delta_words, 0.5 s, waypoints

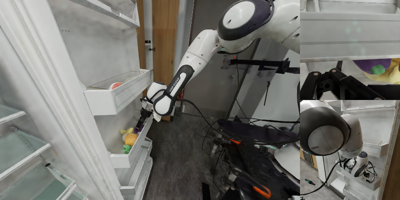R -93 472 517, -42 91 -3, -25 -14 -96, 88. Camera 521, -1 45 89, 100 3 0

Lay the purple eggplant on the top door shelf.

R right 3 down 11 near 3 tipnear 2 tipright 1
